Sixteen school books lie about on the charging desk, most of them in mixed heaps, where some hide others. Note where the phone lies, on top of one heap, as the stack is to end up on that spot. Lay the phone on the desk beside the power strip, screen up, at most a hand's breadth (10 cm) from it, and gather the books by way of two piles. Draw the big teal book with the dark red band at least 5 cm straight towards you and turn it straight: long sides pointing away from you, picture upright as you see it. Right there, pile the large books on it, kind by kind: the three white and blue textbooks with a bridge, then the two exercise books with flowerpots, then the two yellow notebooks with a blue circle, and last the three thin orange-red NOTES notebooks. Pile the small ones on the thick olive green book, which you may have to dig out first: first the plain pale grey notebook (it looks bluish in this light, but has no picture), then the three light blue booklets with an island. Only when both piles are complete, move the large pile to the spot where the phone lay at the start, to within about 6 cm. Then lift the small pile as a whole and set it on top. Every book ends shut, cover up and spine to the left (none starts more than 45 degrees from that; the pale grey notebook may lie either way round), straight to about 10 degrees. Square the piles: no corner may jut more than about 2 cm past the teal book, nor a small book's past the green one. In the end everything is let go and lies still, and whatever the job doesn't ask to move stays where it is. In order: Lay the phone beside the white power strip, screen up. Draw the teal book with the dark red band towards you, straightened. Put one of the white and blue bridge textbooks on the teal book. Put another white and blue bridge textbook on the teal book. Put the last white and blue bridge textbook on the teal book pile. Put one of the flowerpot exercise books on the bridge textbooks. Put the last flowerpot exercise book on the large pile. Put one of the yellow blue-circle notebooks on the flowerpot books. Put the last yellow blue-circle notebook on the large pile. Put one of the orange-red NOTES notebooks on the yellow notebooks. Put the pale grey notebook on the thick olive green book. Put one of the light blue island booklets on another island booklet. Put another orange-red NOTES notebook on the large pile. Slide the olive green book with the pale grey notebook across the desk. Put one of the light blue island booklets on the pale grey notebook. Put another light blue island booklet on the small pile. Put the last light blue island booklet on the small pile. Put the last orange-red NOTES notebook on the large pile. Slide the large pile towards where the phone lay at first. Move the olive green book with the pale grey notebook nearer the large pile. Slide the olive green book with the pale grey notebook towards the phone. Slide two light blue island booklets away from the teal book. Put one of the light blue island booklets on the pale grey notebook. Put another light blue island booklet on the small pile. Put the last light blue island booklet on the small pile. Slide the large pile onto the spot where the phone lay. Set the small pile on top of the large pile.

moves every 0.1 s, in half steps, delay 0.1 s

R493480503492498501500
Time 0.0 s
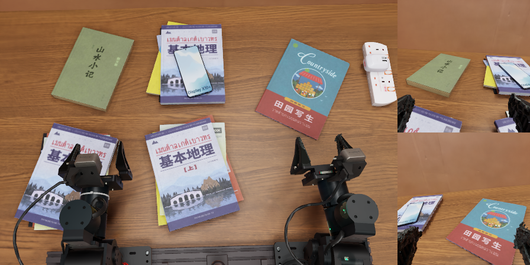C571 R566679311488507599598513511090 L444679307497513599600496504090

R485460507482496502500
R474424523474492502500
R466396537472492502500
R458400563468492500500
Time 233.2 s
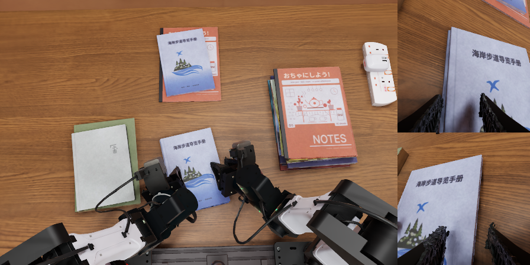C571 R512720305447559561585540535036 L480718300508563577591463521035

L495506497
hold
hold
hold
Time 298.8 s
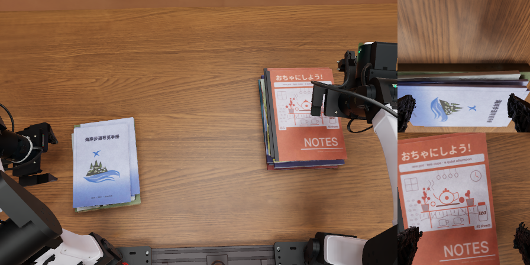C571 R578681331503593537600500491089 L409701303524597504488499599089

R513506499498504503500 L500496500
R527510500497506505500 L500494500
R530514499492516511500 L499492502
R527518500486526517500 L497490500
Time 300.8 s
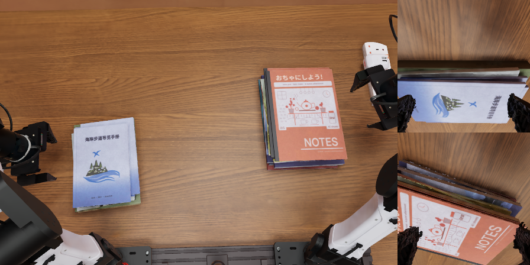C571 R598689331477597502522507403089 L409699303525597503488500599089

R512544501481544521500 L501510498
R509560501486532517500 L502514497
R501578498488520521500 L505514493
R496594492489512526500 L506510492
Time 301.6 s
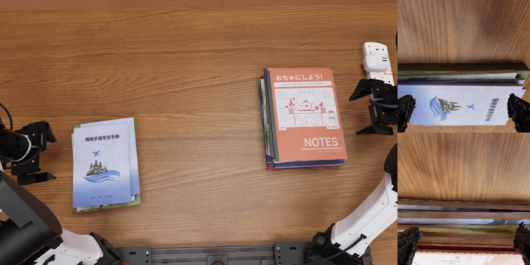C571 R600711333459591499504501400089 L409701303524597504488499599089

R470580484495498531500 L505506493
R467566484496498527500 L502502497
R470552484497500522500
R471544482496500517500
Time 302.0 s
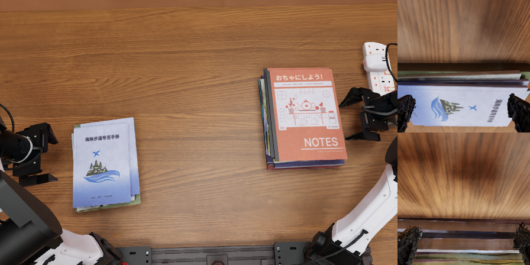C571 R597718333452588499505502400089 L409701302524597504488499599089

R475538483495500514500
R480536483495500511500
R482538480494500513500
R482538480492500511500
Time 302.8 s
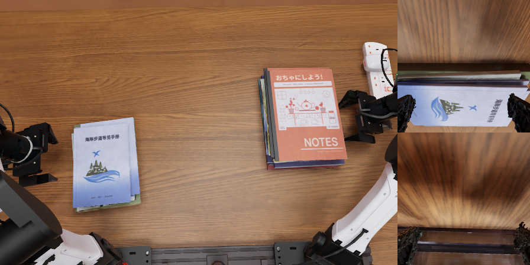C571 R597721333451587500504502400089 L409701302524597504488499599089

R484526481493500510500
R487522484496500509500
R493512493498500506500
R494512491
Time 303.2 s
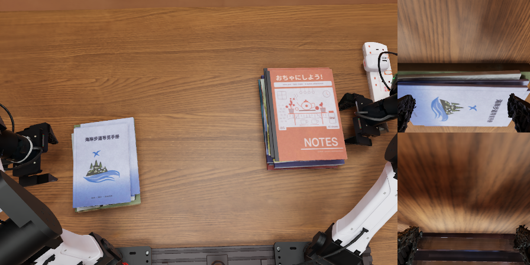C571 R595723332448585499504501400089 L409701302524597504488499599089

R494512491
R496510492
R497510490
R497512490
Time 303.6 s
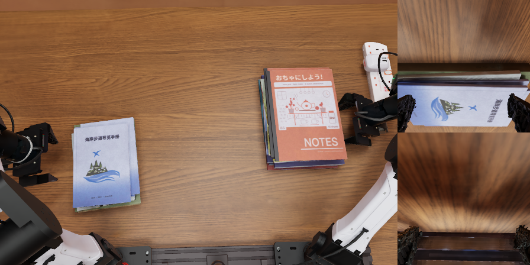C571 R595723332447585499503501400089 L409701302524597504488499599089

R496510492
R496510492
R499510492
R499510492
R499510492
R493510490
R486508488494496501500
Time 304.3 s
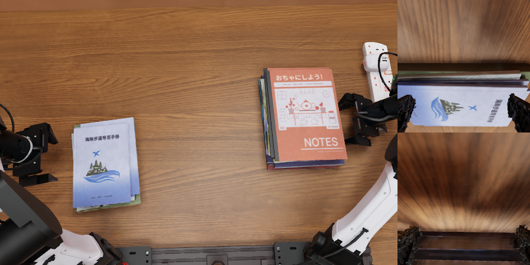C571 R595723332447585499503501400089 L409701302524597504488499599089

R475506490495498504500
R468500497498498506500
R457498499499498509500
R445498498500496514500
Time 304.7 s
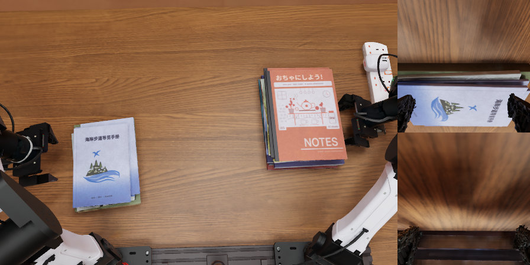C571 R593723331445584500501501400089 L409701302524597504488499599089

R435496498499496519500
R426496501500496524500
R421490505503496524500
R417486507504498525500
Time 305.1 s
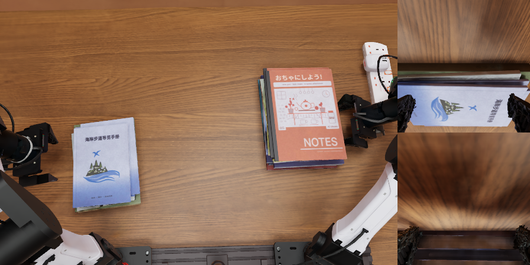C571 R592722331444583501499501400089 L409701302524597504488499599089

R415484506504498522500
R416484504503500520500
R422484503503502517500
R426484501501504516500
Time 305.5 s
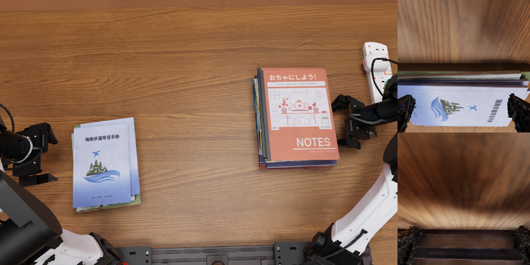C571 R587722331441580503497502400089 L409701302524597504488499599089

R427484500501506516500
R430484499500508514500
R431482498500510514500
R432482499500510514500
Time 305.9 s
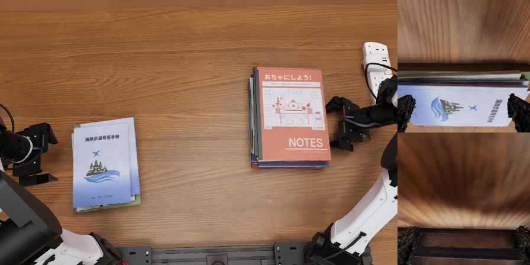C571 R582722330440580507492503400089 L409701302524597504488499599089

R432482499497510515500
R435480498497512515500
R437480499498512513500
R437478499500512514500
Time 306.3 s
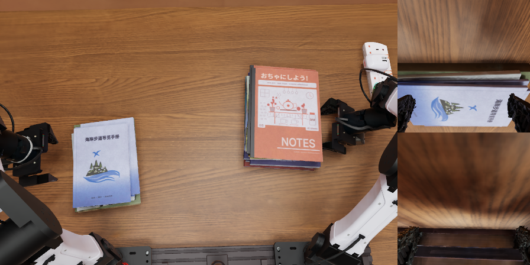C571 R578722329441580510486503401089 L409701302524597504488499599089

R438478501500514514500
R438478501497514515500
R440476502497514515500
R440476502497514515500
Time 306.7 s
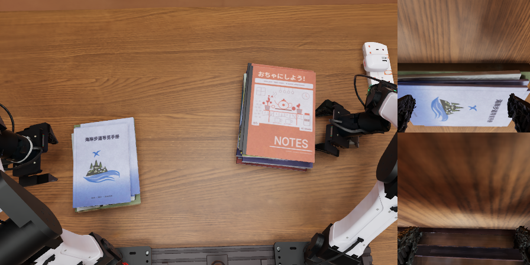C571 R575722328441580514481503402089 L409701302524597504488499599089

R442476503498516513500
R442474503500516514500
R441474505497514515500
R442474506497514515500
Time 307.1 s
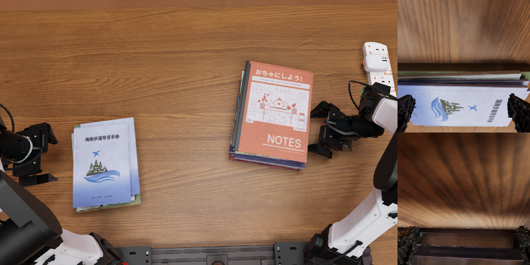C571 R571722328442580518474503403089 L409701302524597504488499599089

R444472507500514514500
R444472507500514514500
R444470507500514514500
R444470510500512514500
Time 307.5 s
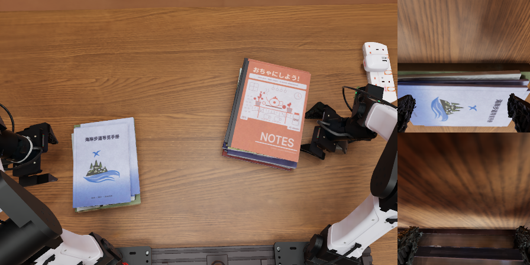C571 R567722328444580521467502405089 L409701302524597504488499599089

R444470510500512514500
R445468512501512513500
R446468514501512513500
R445468515501510513500
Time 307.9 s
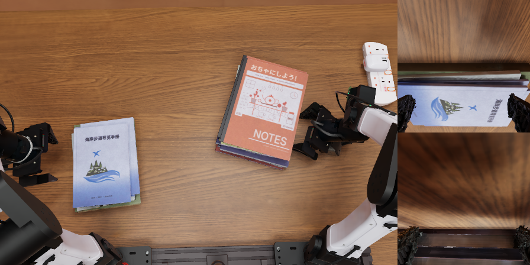C571 R564722328444580523463501407089 L409701302524597504488499599089

R449468520502508511500
R449468523502506511500
R449470527502504511500
R449472530502502511500
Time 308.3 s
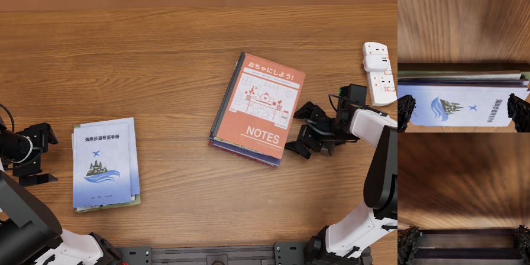C571 R560722330445580524460500408089 L409701302524597504488499599089

R448472532502500511500
R447472534502500511500
R446472535505500511500
R443472536504498512500
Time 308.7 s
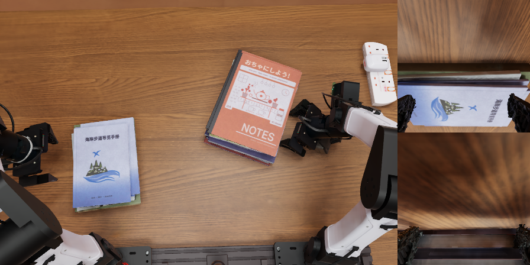C571 R557722331446581523459499409089 L409701302524597504488499599089

R442472537504498512500
R442472537504498512500
R444472534505498513500
R448472532505498513500
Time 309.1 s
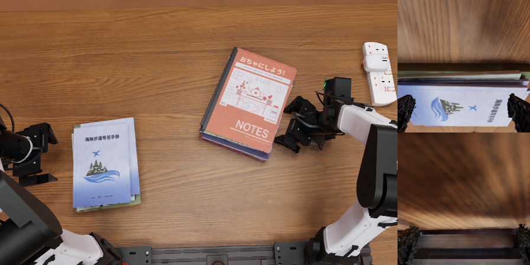C571 R554722334447581523459499409089 L409701302524597504488499599089

R465480522503500507500
R481490516499502502500
R495500511496504495500
R507508505494506488500
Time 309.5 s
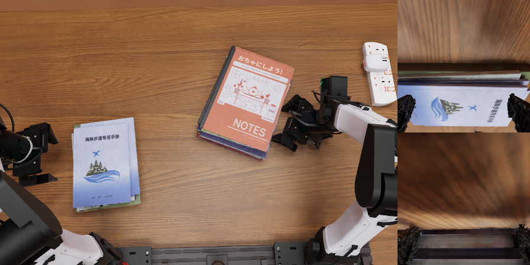C571 R553722334447582523459499409089 L409701302524597504488499599089

R507508505494506488500
R504506505494506491500
R504506505494506491500
R504506505494506491500
R505506506495506489500
R505506506495506489500
R504506505494506491500
R504506505494506491500
R504506505494506491500
R504506505494506491500
R504506505494506491500
R504506505494506491500
R505506506495506489500
R500502503497502490500
R496498499497500490500
R511494495497500490500
R526492491498500489500
R542474483496502488500
R552456478495502487500
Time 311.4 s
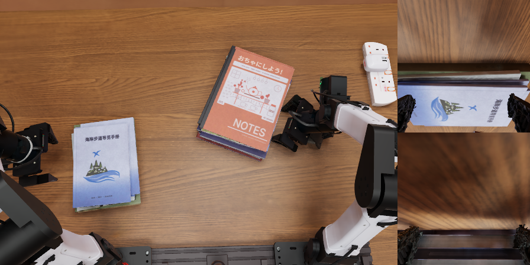C571 R554722332447583520461498408089 L409701302524597504488499599089

R558432487502500487500
R554412506515494486500
R540414526535474485500
R529426535549454486500
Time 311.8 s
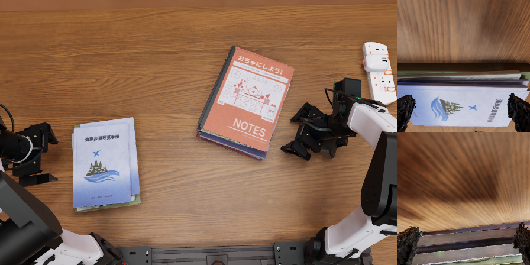C571 R560716326450586515462494408089 L409701302524597504488499599089

R519442528559432485500
R515446523565418485500
R513442524574408486500
R512438525579402485500
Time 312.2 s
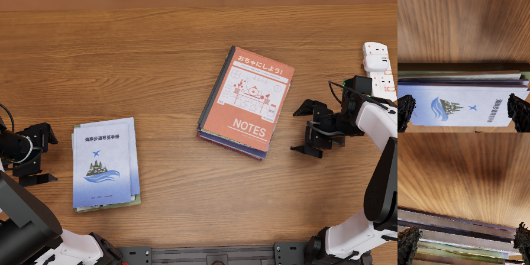C571 R563714325448584516503520402089 L409701302524597504488499599089

R510436527584400486500
R509434529588400483500
R509434529590400483500
R508432527590402483500
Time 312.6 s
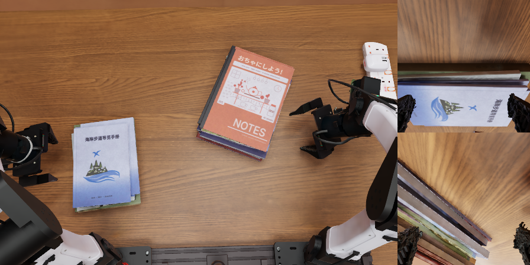C571 R564712325444581517542546422089 L409701302524597504488499599089

R506432529592402481500
R505432531594404481500
R505432531596406482500
R504432530596406482500
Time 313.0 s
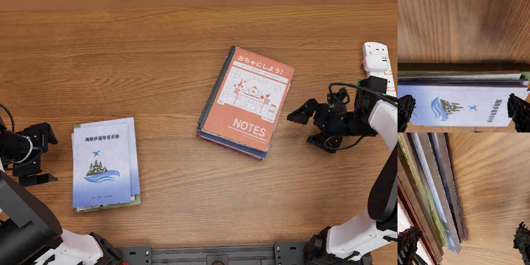C571 R565709326439577520574564477089 L409701302524597504488499599089

R502432531597408480500
R500434532600410480500
R499436529600412480500
R498436530601412478500
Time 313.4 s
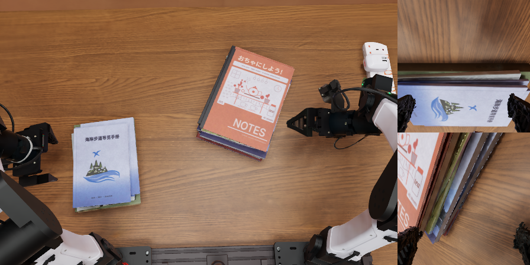C571 R564707327436574522576557529089 L409701302524597504488499599089

R499434533599416477500
R497436532597422478500
R499438529587432481500
R499440526579440485500
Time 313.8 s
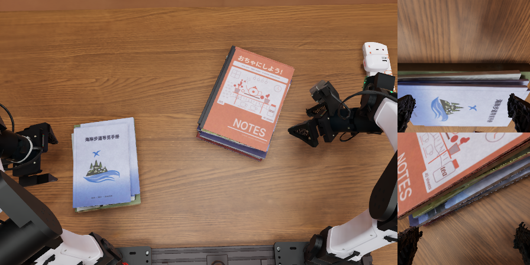C571 R564704329433570524556526578089 L409701302524597504488499599089

R500442527565454487500
R502446526556466490500
R501450523541480494500
R502452521528490498500
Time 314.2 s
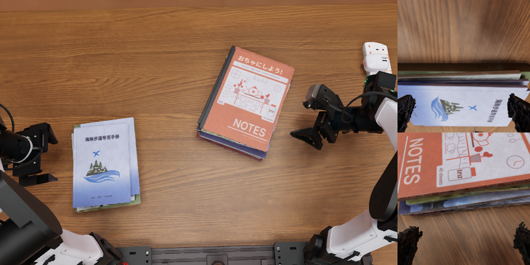C571 R563703330431568526542509590089 L409701302524597504488499599089

R503454520521496498500
R505454518517498500500
R505454518517500500500
R503454520517500500500
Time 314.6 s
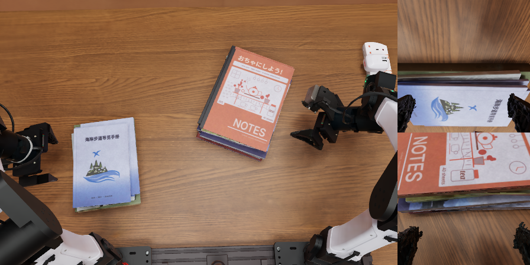C571 R563702331431567526540506591089 L409701302524597504488499599089

R503460517514500500500
R502472511509500501500
R502488504
hold
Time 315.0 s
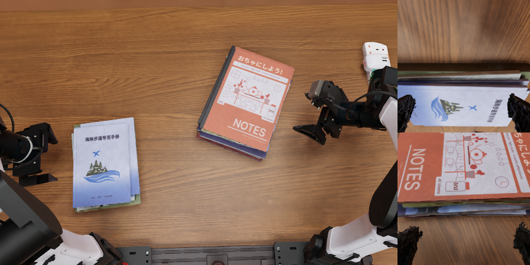C571 R564697333431565531540499591089 L409701302524597504488499599089

hold
hold
hold
R498522503
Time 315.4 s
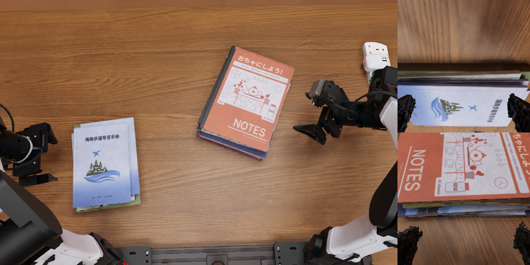C571 R564697333431565531540500591089 L409701302524597504488499599089

R495546507
R491580509
R483614500488500504500
R477628491479500505500
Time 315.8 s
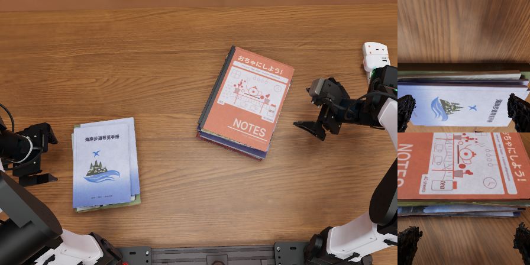C571 R565705338432564536540492591089 L409701302524597504488499599089

R469620488479500505500
R468598487483500503500
R468584483482502502500
R471568479482502502500
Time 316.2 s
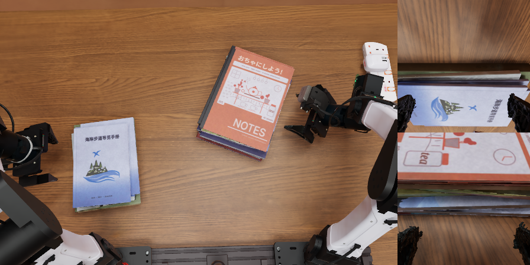C571 R561716340431564535540493592089 L409701302524597504488499599089

R475560480482502502500
R481554479482502502500
R485552477483502500500
R487550476483502500500
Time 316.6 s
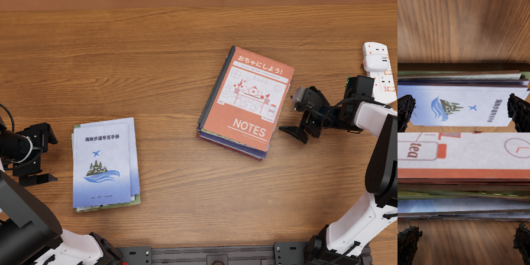C571 R560718341431564534540494591089 L409701302524597504488499599089

R488550475484500501500
R488548475486500500500
R490544476486500500500
R490538476486500500500
